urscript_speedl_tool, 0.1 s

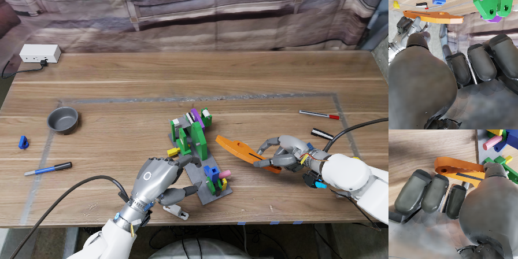R 183 761 422, -72 70 -6, -34 -42 -84, 34, tips -44 -139 236, -43 -187 237, -14 -141 137, 7 -140 130, 21 -146 122. L 9 697 345, 69 61 39, -6 -49 87, 30, tips -60 150 219, -60 189 219, -25 149 131, -6 151 126, 10 156 118. Camera 877, 0 82 57, 100 0 0

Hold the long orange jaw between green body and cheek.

speedl(in_tool([-0.044, 0.023, -0.008, -0.19, -0.04, -0.03]), a=5) # right
rq_move(255) # right
set_thumb([0.000, 0.000, 0.000]) # right
set_index([0.000, 0.000, 0.000]) # right
set_middle([0.000, 0.000, 0.000]) # right
set_ring([0.000, 0.000, 0.000]) # right
set_little([0.000, 0.000, 0.000]) # right
speedl(in_tool([-0.029, 0.027, -0.013, -0.04, 0.01, 0.16]), a=5) # left
rq_move(168) # left
set_thumb([0.000, 0.000, 0.000]) # left
set_index([0.000, 0.000, 0.000]) # left
set_middle([0.000, 0.000, 0.000]) # left
set_ring([0.000, 0.000, 0.000]) # left
set_little([0.000, 0.000, 0.000]) # left
